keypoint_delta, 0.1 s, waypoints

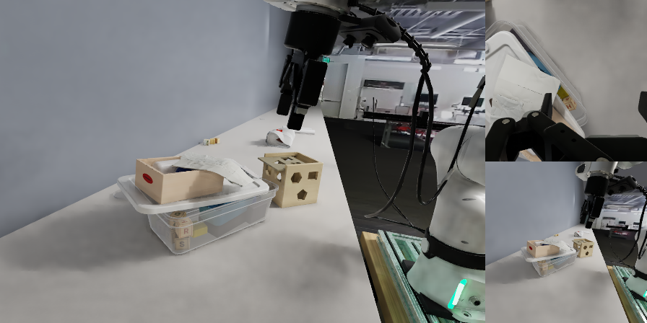R 82 57 443, -12 98 13, 7 14 -99, 86. Camera 358, 2 29 96, 100 -7 0

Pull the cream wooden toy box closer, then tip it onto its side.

R507505531503506459498494541
